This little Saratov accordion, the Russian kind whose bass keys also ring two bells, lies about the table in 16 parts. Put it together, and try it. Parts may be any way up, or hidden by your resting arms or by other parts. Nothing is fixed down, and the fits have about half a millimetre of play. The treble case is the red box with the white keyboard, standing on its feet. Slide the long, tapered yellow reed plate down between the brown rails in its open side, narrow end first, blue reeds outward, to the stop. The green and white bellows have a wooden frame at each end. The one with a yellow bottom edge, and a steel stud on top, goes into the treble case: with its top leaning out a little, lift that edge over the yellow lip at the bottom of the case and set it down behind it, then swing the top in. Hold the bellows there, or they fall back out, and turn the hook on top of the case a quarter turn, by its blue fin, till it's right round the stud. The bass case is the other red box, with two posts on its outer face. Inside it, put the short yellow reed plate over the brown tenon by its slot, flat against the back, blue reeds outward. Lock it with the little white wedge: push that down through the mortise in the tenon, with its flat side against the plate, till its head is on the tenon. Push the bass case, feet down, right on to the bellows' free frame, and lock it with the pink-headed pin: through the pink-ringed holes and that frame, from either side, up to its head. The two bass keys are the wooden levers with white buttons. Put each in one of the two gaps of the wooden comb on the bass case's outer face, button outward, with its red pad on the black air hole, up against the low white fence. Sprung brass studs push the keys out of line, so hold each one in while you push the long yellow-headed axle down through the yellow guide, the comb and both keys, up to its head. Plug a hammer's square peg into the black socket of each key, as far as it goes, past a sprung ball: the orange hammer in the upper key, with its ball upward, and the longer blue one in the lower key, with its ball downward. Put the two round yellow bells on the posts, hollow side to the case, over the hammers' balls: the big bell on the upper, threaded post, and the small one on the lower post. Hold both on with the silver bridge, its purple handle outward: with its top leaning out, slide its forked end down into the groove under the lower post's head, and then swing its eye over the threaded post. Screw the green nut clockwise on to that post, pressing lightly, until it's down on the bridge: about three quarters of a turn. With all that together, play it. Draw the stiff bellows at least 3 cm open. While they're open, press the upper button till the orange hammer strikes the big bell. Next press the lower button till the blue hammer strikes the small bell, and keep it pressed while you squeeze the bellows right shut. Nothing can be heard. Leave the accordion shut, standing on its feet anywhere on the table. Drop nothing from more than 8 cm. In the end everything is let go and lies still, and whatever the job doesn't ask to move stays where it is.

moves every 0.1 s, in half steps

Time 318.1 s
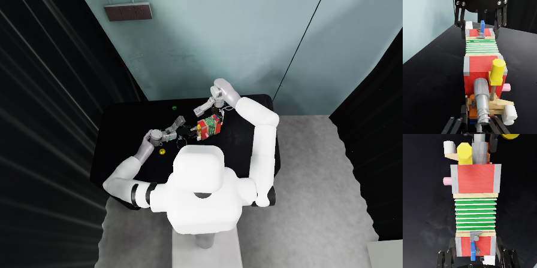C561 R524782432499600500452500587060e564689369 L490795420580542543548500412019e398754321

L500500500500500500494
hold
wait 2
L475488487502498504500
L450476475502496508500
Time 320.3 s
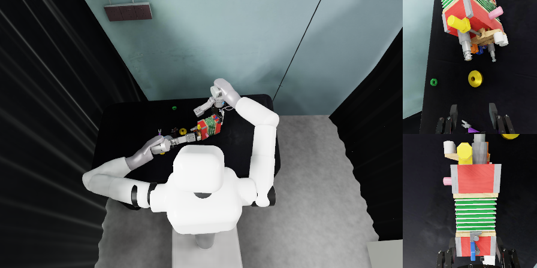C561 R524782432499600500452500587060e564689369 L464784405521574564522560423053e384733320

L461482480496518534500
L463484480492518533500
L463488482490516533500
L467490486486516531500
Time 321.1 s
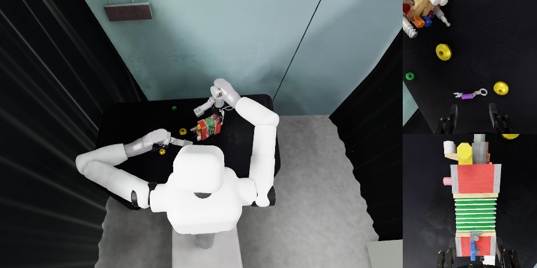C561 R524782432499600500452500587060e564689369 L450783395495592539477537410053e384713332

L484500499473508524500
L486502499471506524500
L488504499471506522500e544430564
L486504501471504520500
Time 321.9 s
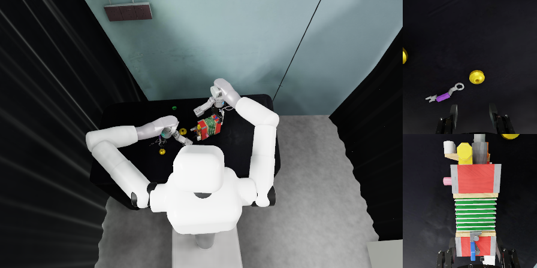C561 R524782432499600500452500587060e564689369 L443792392476597509468501405053e395699349

L481548483e502488500
L488534497
L496532500
L496534498
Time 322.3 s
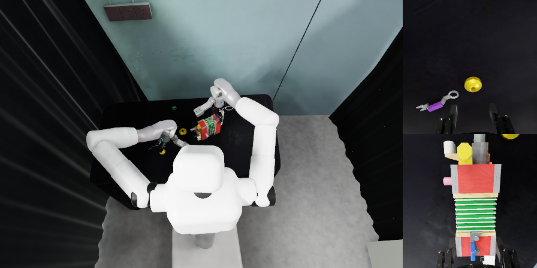C561 R524782432499600500452500587060e564689369 L440800391475597509468500405053e396699349

L496528498e511498509
L498524498e513492511
L496516502
L498514502
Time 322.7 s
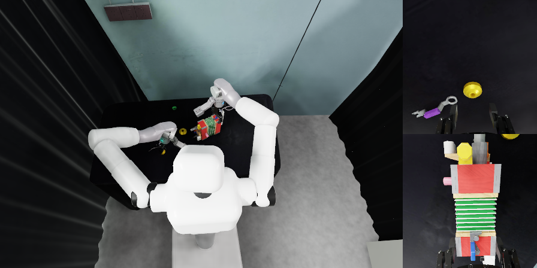C561 R524782432499600500452500587060e564689369 L440804391475596509468500405053e397699351

L500514500
L500516500
L500516500
L500510500
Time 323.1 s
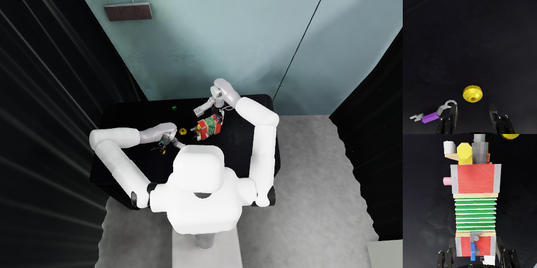C561 R524782432499600500452500587060e564689369 L439807391475597508468500405053e397701351

hold
hold
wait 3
L496516500
L494530500
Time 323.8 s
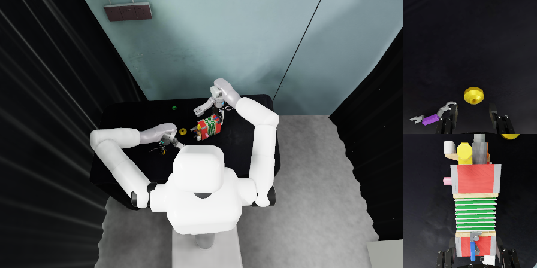C561 R524782432499600500452500587060e564689369 L439809392475596509467500405053e398702351

L494530498
L496524498
L496520500
L496518500
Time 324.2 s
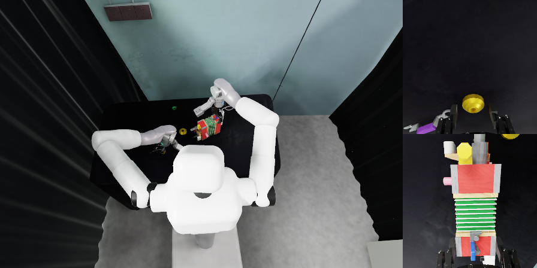C561 R524782432499600500452500587060e564689369 L438814392475596509467500405053e398705352

L498512500
L498510500
L498512500
L496514500
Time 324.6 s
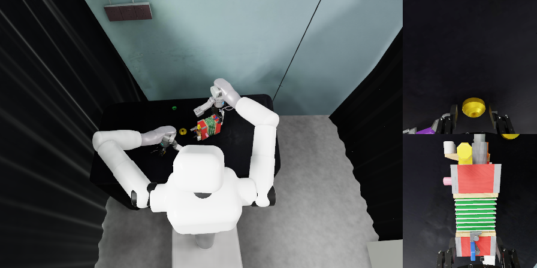C561 R524782432499600500452500587060e564689369 L438816392475596509468500405053e398706352

L496514500
L498508500500498500460
L500502500500500500460
L500500500500500500460
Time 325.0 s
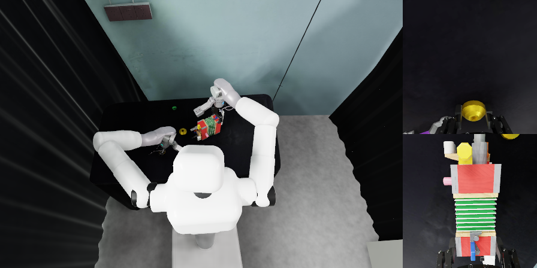C561 R524782432499600500452500587060e564689369 L437818392475596508468500405039e398707352

L500498500500500500463
L500498500500500500463
L500500500500500500463
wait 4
L502474500502498492490
L502448500503496486490
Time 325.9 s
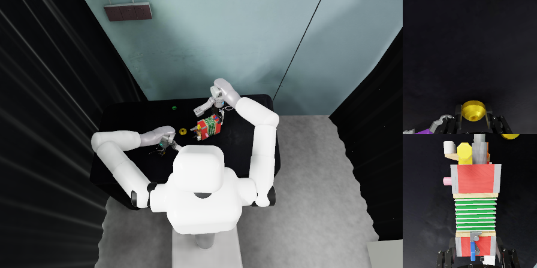C561 R524782432499600500452500587060e564689369 L438815391478597509468501405039e396706349

L502450506509494475490
L506466506510492467490
L506478502510490463490
L510482503510490463490
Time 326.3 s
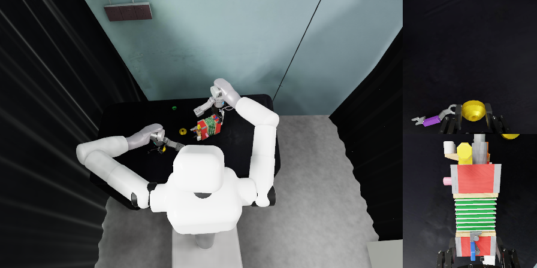C561 R524782432499600500452500587060e564689369 L440808393501599515475515404039e385705337

L510488501510490465490
L512490503510490465490
L516494503510492465490
L516496505510492465490
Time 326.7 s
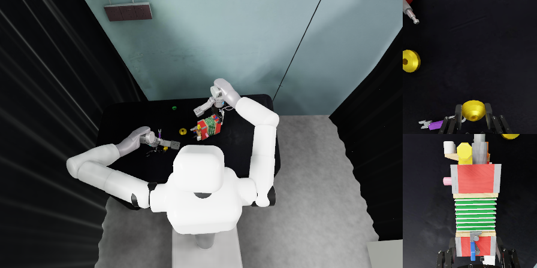C561 R524782432499600500452500587060e564689369 L444806394525594523485527405039e379708325

L520498505508490465490
L518500507508490465490
L523504509510492465490
L523508511508490467490
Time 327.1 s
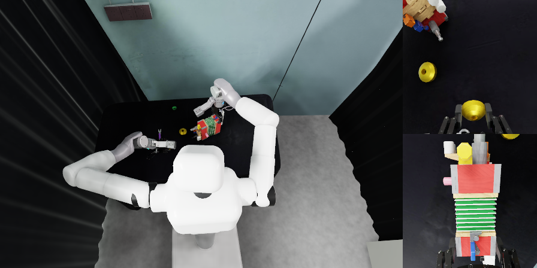C561 R524782432499600500452500587060e564689369 L450806396547583531499536407039e377710319

L529510512508490467490
L531510514508492465490
L535514512508492465490
L537514516508492467490
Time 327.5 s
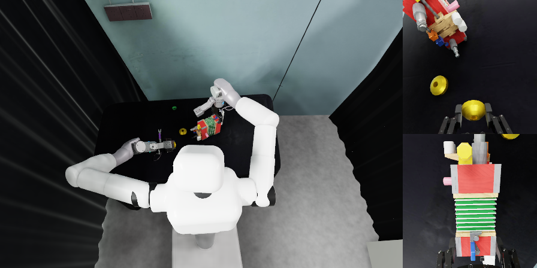C561 R524782432499600500452500587060e564689369 L457807399564566540514541410039e378715320

L543516517508492467490
L545516521508492465490e519550523
L549518521508494465490e524556527
L549518523508492465490
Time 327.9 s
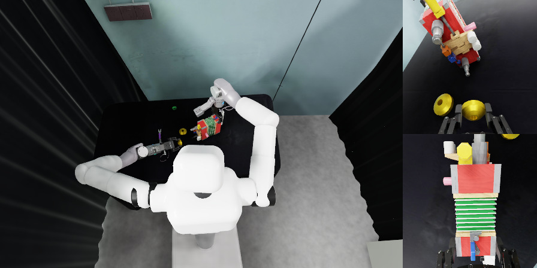C561 R524782432499600500452500587060e564689369 L467809404576544548530542414039e382724326

L549518523506492470490
L543516521504494474490
L537512518505496478490
L519508511503498490490
